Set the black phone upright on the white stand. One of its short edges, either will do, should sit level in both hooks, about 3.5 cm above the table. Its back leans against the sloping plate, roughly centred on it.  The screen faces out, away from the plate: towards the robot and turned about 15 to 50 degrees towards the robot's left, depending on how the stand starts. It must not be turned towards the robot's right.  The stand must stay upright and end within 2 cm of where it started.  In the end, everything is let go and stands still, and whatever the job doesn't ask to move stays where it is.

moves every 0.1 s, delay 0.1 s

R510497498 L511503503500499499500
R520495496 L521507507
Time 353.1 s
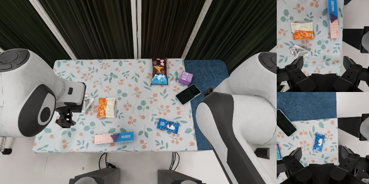C566 R563644287497600497496496400085e560558171 L438646291500600497499497400085e435557176

R540490492 L541513513500497497500
R557486487 L558520518500495495500
R567483483 L572527523499494493500
R570481480 L579531526498493493500
R558483482 L581533528497493492500
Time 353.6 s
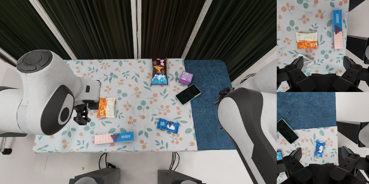C566 R579641286497600498495497400085e560558171 L454649296504600500502500400085e435555181

R546485484 L582532529497492492500
R526490488 L582532530497492492500
R513495491 L582533531498492492500
R505498493 L582533531498492491500
R503499493 L583534530498491491500
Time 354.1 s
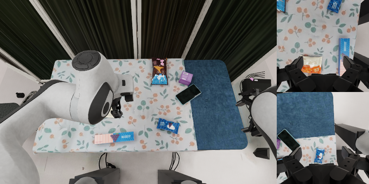C566 R592637284496600499495498400085e559558170 L482659305513599502510500401085e439551200

R502500493 L583535530498491490500
R502500493 L583535530499491490500
R502499495 L583536530499491490500
R502499496 L583537530499490490500
R501498498 L583539530499489489500
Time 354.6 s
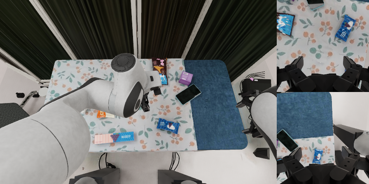C566 R593637282497600497496497400085e559558170 L511670315523597505519501402085e446552223

L583540530500489488500
L582542530500489488500
L581543530501488488500
L580545530502488487500
L580547531503487487500
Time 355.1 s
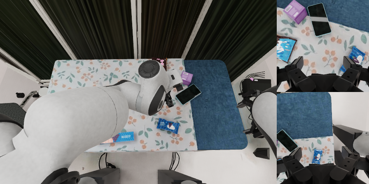C566 R593637282497600496496496400085e559558170 L539682325535593512532500405085e456561245

L577551532504486486500
L575554533505485486500
L565554531506484486500
L556553529507484486500
L542546524505487489500
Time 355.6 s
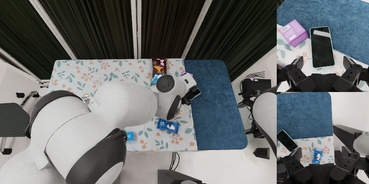C566 R593637282497600497496496400085e559559170 L565697334548584526547501412085e471578261

L531540520503491493500
L519528517501494496500
L512517515501496498500
L507508511501497498500
L504504507
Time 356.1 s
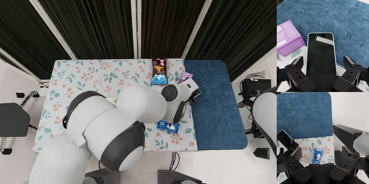C566 R593637282497600497496496400085e559559170 L574709339551580532553500415085e479593267

L503503504
L502504502
L502505502
L502505501
L502504501
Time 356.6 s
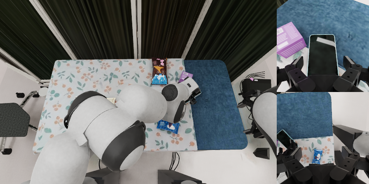C566 R593637282497600497496496400085e559559170 L575709340552579533554500416085e480594268

L502503501
hold
hold
hold
hold
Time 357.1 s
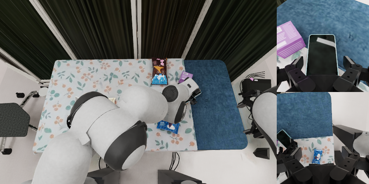C566 R593637282497600496496496400085e559559170 L576711340552579534555500417085e481595268

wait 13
L501504501
L503507503
L504510504
L506512505
L507512505
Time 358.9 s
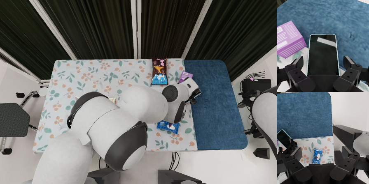C566 R593637282497600496496496400085e559559170 L575711340551579534555501417085e481595268

L508513506
L508514506
L508514506
L508513505
L507510505
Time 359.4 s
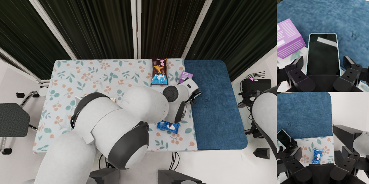C566 R593637282497600496496496400085e559559170 L576714341551579534555500417085e482597268

L506508504
L505506504
L505505504
L504505503
L504504502
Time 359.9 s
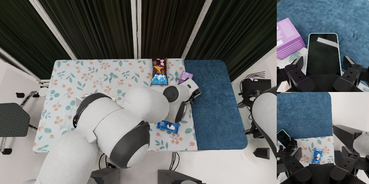C566 R593637282497600496496496400085e559559170 L577715342551579534555500417085e483599269

L502503501
hold
hold
hold
hold
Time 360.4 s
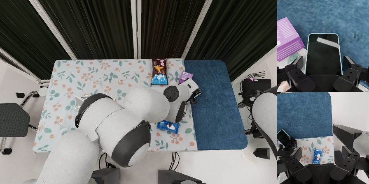C566 R593637282497600496496496400085e559559170 L578716342552579534556500417085e483601269

L499499499500501501460
L499499499500501501460
L499498499500501501460
L499499500500501501468
L499498500500500500468
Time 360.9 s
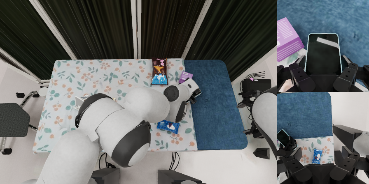C566 R593637282497600496496496400085e559559170 L578716342551579534555500417075e483601269

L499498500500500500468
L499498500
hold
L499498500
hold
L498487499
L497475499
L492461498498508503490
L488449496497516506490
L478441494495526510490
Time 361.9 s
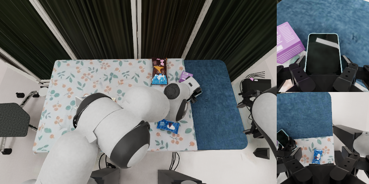C566 R593637282497600497496496400085e559559170 L578713343551580531552500414075e481598269

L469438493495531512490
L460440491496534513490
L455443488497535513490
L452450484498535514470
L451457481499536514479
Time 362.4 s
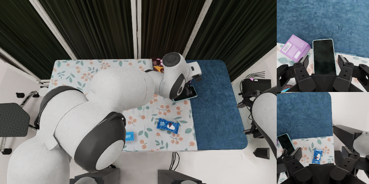C566 R593637282497600497496496400085e559559170 L567692343544590506514500401059e468582267

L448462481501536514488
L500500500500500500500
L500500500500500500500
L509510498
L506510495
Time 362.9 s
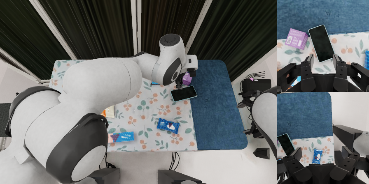C566 R593637282497600497496496400085e559559170 L555682341533594497493500400042e461575263

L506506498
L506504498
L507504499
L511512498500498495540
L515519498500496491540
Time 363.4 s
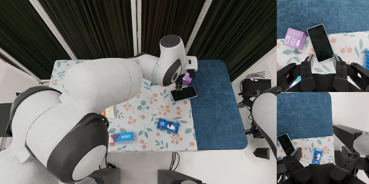C566 R593637282497600497496496400085e559559170 L555683341533594497492499400043e461576264

L522531498500491484540
L526540498499486478530
L527548499500483473517
L526551502500481470500
L523547504501481472500
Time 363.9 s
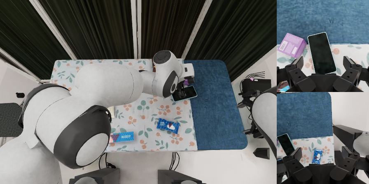C566 R593637282497600497496496400085e559559170 L563694340550586503504502400085e460582270

L520541506501481474500
L516531509501484479500
L513523510501487483500
L509514510500491489500
L507507511500494493500
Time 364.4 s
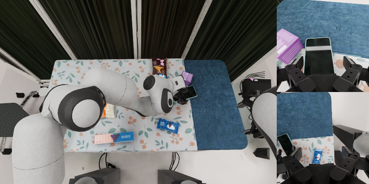C566 R593637282497600497496496400085e559559170 L569710339569571515521501402085e453601284

L505500511500496496500
L504496510501497497500
L503495509501497497500
L502497507501497498500
L501498506501497498500
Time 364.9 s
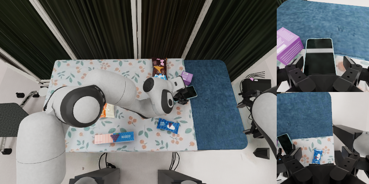C566 R593637282497600497496496400085e559559170 L570711340571569517523500403085e452606286

L501498506501497498500
L501499505500498498500
L501500504
L500501503
L499501502
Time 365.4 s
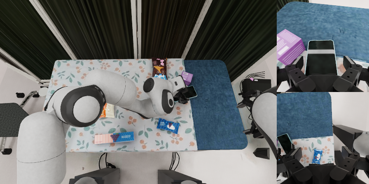C566 R593637282497600497496496400085e559559170 L571710341571568519524501403085e452607287

hold
hold
hold
hold
hold
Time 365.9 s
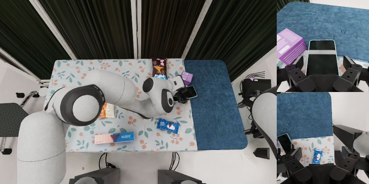C566 R593637282497600497496496400085e559559170 L571711342572567519525500403085e451608287

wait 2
L499504500
L499508501500499501500
L500510502
L500511502499499502500
L502513502
L504513503
L506513503
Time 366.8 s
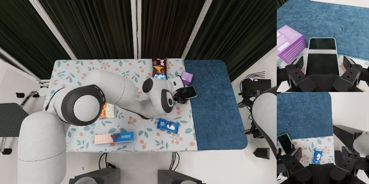C566 R593637282497600497496496400085e559559170 L570713342571568519526499403085e452609287

L506511502
L506509502
L504507502
L503505502
L503504502
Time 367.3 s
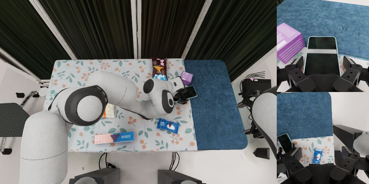C566 R593637282497600497496496400085e559559170 L571715342571568518526499403085e453611287

L503504502
L503504502
L503503501
L502501500
hold
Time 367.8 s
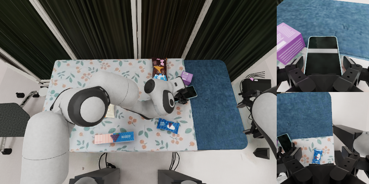C566 R593637282497600497496496400085e559559170 L571716342570569519526500403085e454611287

hold
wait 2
L499500499
L499501499
L499501500500500500460
L499501500500500500460
